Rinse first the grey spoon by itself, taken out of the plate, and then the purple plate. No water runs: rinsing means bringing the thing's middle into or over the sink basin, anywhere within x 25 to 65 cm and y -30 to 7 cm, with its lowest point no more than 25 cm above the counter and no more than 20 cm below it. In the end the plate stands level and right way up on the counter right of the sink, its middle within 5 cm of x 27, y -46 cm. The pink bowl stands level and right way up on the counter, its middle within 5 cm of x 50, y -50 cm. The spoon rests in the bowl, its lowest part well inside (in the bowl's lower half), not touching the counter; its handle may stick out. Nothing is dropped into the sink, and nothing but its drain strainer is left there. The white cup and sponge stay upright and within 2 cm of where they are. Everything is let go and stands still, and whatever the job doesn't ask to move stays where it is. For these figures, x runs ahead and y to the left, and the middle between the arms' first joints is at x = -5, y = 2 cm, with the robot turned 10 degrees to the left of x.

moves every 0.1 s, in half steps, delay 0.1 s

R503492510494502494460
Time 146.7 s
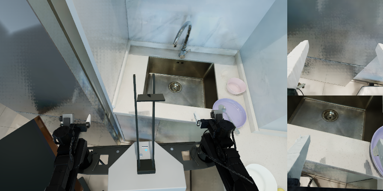C561 R585699335495542591600498507101 L418693325492536593600505506101

R507482522487504489460
R517476553475508484460
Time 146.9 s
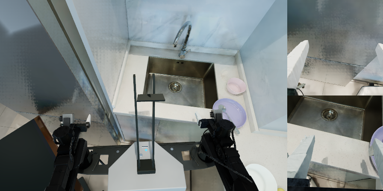C561 R586698336496544590600495506078 L418693325492536593600505506101

R525476576465512480463
R536488597457512479475
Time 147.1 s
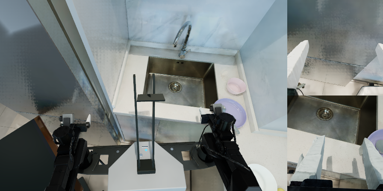C561 R587695341501549587599490505048 L418693325492536593600505506101

R551496612455518479491
R556510624455512485500
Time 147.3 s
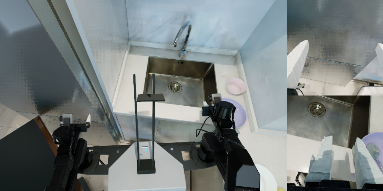C561 R591692348509557582599483501031 L418693325492536593600505506101

R566520631455510489500
R588532626456514491500
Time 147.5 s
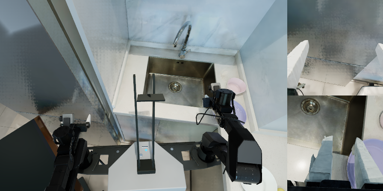C561 R594690357513564576598478501031 L418693325492536593600505506101

R600540621456516493500
R609550607460516497500
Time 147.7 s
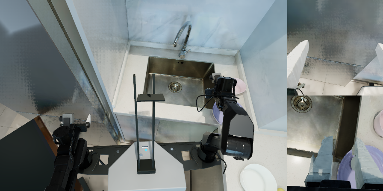C561 R601691368518571568597475501031 L418693325492536593600505506101

R612556596464514500500
R613560574468514502500
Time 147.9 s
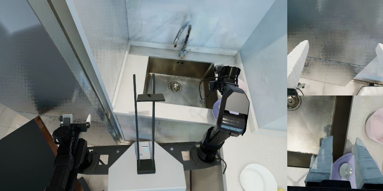C561 R610693378522577560596472500031 L418693325492536593600505506101

R609560557472512504500
R598556540476510504500
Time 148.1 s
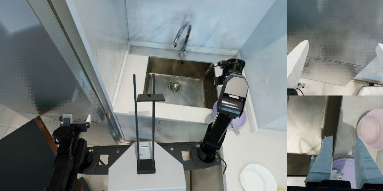C561 R621696384525582552596472499031 L418693325492536593600505506101

R588550532480510505500
R567542520486508505500
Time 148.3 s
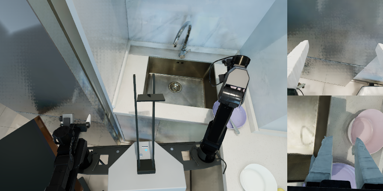C561 R629700388526585545596472498031 L418693325492536593600505506101

R551534513490504503500
R528524506494502504500
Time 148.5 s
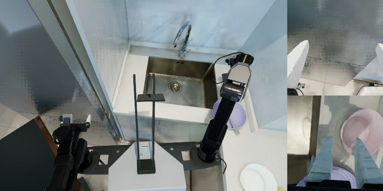C561 R635703390526587541596473497031 L418693325492536593600505506101

R512512505
R502506502
